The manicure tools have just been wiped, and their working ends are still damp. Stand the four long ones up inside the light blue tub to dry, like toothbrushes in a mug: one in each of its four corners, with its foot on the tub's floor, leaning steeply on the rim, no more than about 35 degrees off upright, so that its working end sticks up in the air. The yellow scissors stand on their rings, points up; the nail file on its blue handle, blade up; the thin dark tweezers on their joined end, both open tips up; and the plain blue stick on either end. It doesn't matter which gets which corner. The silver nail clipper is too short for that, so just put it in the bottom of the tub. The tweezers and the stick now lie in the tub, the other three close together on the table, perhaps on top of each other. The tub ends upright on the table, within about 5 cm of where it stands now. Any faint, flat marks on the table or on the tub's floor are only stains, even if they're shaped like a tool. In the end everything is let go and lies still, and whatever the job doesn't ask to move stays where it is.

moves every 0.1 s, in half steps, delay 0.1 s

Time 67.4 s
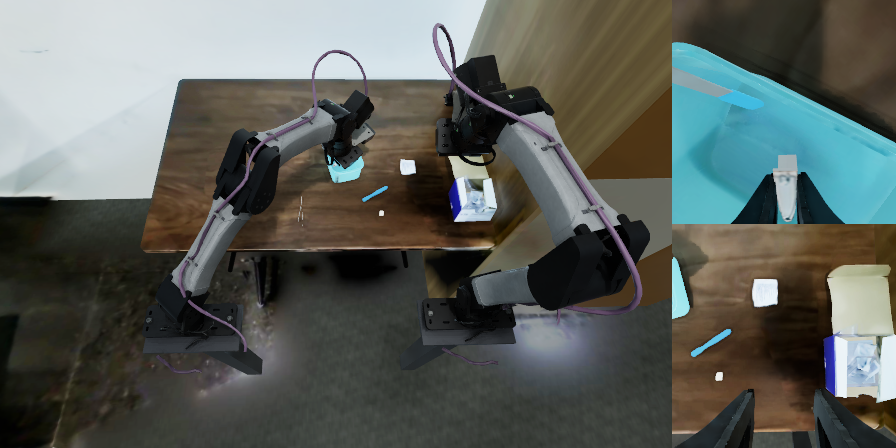C563 R558659378500588547600500501030 L502710411506594534566521428009

L505508505
L505508505
L506510503
L506510503
L506508503
L506508503
L506510503
L506510503
L506508503
L506510503
L506510503
L506512503
L506514503
L506516503
L504518503
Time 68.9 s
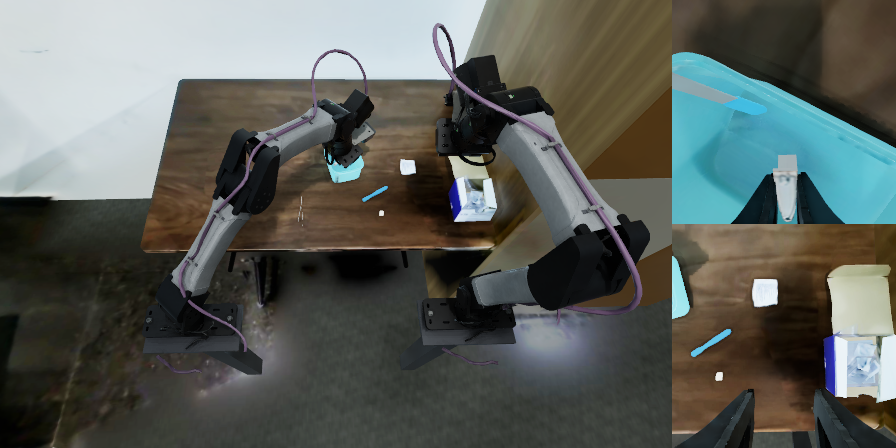C563 R558659378500588547600500501030 L502710411507594535567521429009

L504518501500502500514
L504518501500502500511
L502518498498502500506
L502518498
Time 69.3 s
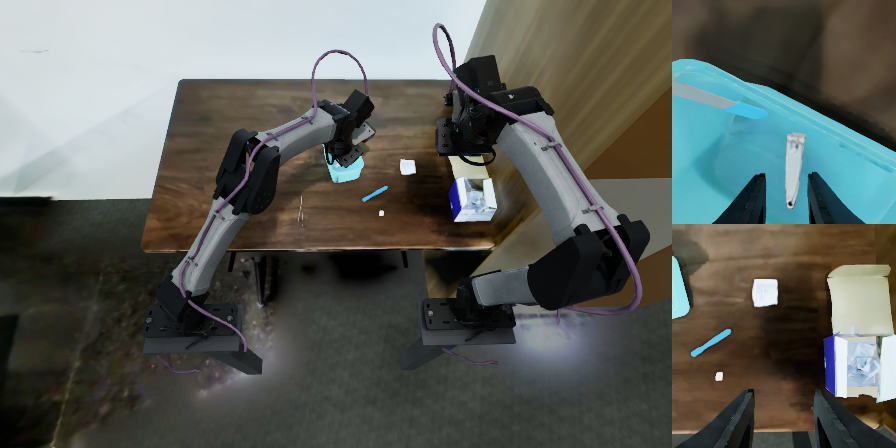C563 R558659378500588547600500501030 L503710412507593535567522429020

L502518498
L502518498
L501498494
L499476490500500500500
L498438482
L497400475503500496500
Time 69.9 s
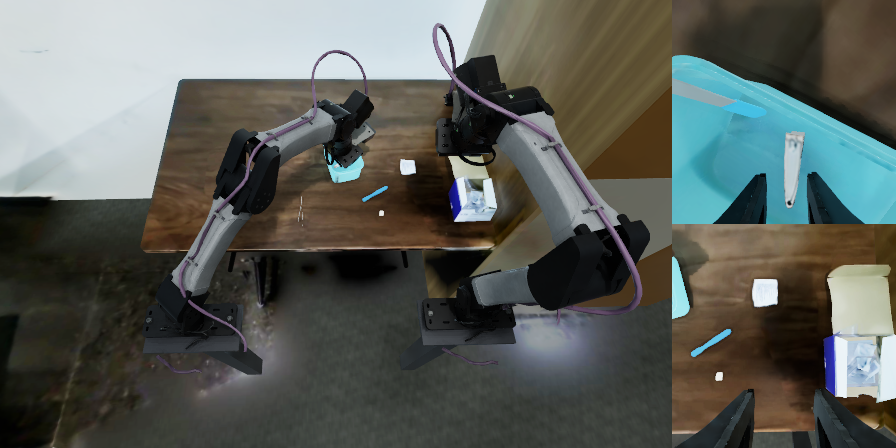C563 R558659378500588547600500501030 L502711411507594534566521428020

L498360469507500495500
L500326470512502489500
L483332476512504489500
L469360478507506491500
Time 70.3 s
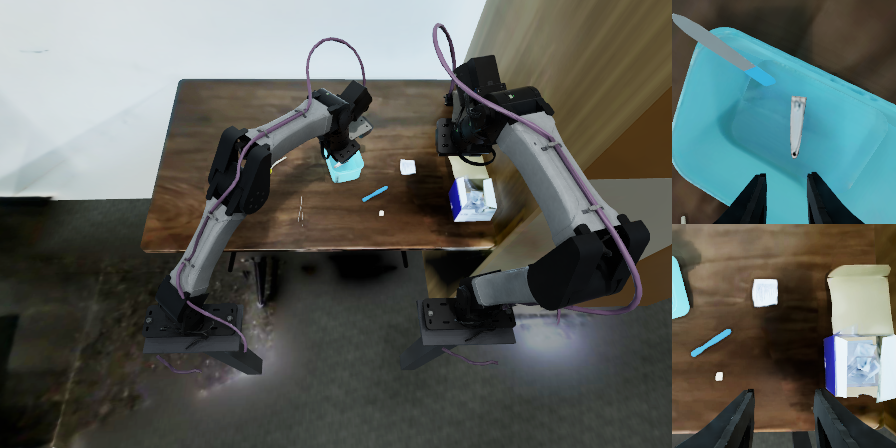C563 R558659378500588547600500501030 L499699408506594533566521428020

L427426490492508497500
L391484502479512505500
L352540517466510510507
L340566521458512509507
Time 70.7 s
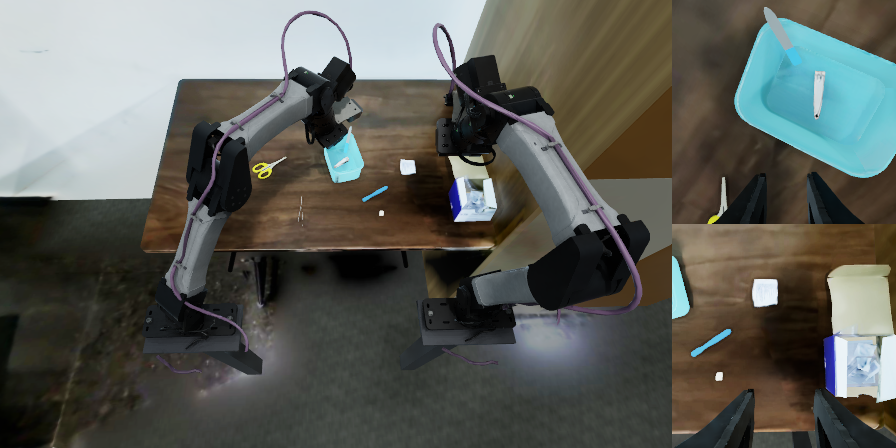C563 R558659378500588547600500501030 L489688409509595531565518426021

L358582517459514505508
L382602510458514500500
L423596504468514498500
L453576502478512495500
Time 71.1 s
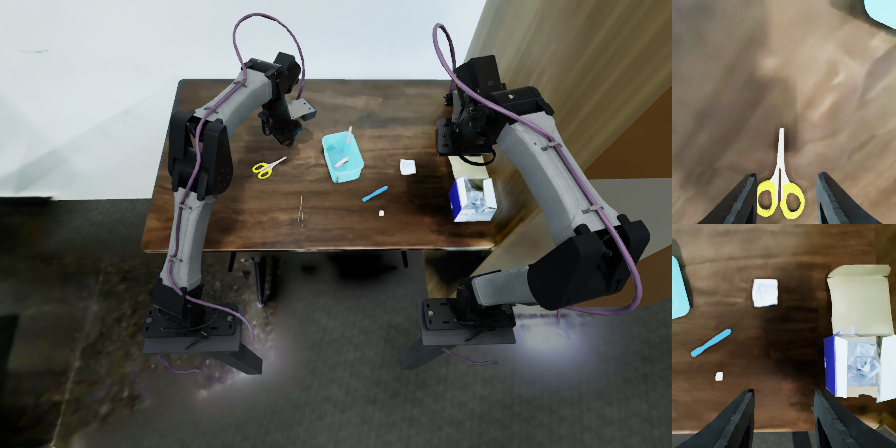C563 R558659378500588547600500501030 L461701415505599513566507425029

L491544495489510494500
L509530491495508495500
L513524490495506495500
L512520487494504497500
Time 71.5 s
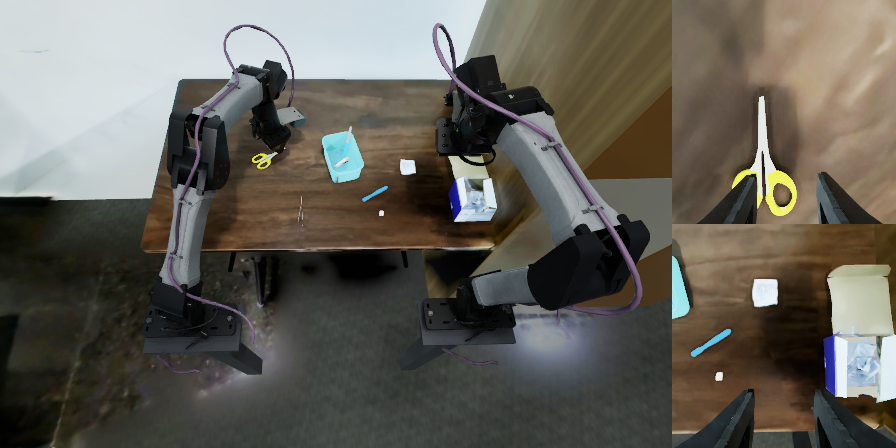C563 R558659378500588547600500501030 L456707416506600507564502423029

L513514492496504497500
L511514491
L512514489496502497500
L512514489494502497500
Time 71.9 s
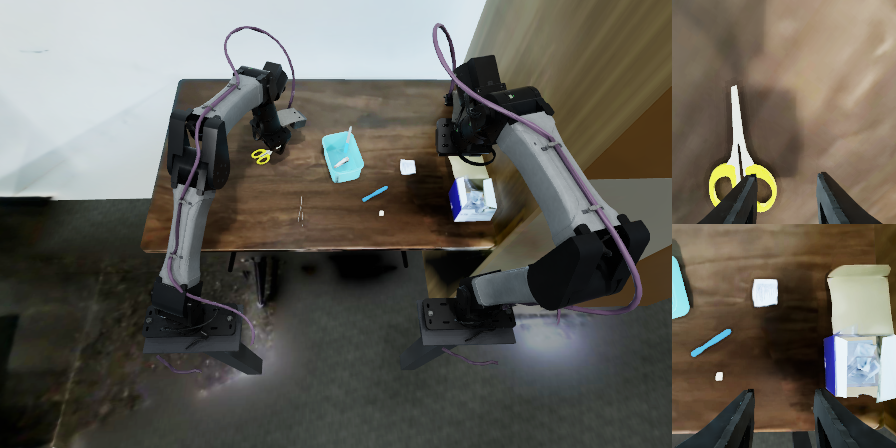C563 R558659378500588547600500501030 L456708416506600507563502423029

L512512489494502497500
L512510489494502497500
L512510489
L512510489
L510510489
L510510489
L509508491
